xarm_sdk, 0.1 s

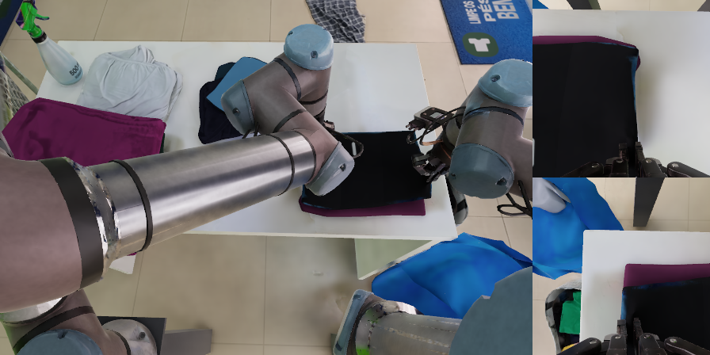R 394 -358 81, 0 -7 -100, -4 100 -7, 9. L 462 -71 79, 0 -6 -100, -4 100 -6, 9. Camera 76 -3 749, 41 3 -91, 3 -100 -2
right.set_servo_cartesian([394.0, -357.7, 80.8, -176.1, 0.1, -177.8])
right.set_gripper_position(90)
left.set_servo_cartesian([462.2, -71.2, 79.0, -176.3, 0.0, -177.6])
left.set_gripper_position(89)

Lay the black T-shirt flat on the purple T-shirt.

right.set_servo_cartesian([392.1, -359.6, 74.1, -176.1, 0.1, -177.9])
right.set_gripper_position(0)
left.set_servo_cartesian([460.3, -73.1, 70.9, -176.5, -0.2, -177.7])
left.set_gripper_position(3)
